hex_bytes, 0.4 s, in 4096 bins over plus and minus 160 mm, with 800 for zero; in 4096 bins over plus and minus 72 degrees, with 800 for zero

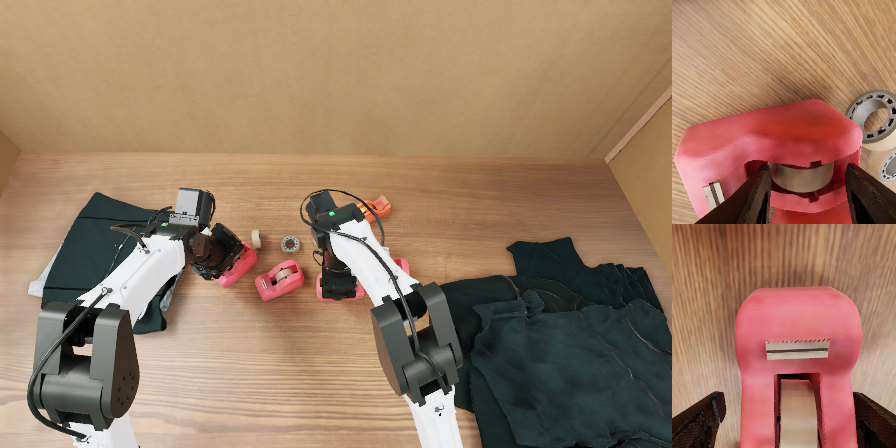R 18 856 340, 0 100 -2, 2 -2 -100, 71. L -211 838 391, 25 92 31, 63 -40 67, 43. Camera 889, 1 87 49, 100 -2 0

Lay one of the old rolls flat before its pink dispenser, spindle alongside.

7F28017FE80B7FD7F836B7FA80880B800800800875
